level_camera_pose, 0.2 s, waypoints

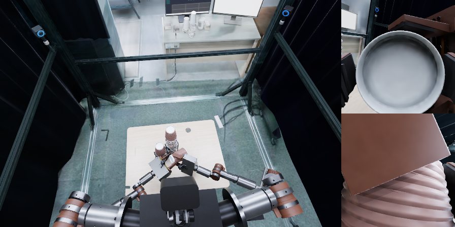R -4 1245 418, -89 8 44, 8 -94 34, 69. L -23 1244 415, 81 -13 57, 53 -25 -81, 70. Camera 1514, -2 85 53, 100 3 0
R499811354411508544508406534069 L494811354581487557553475419070

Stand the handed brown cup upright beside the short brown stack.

R499811355411508544508406534066 L494811354581487557553475419072
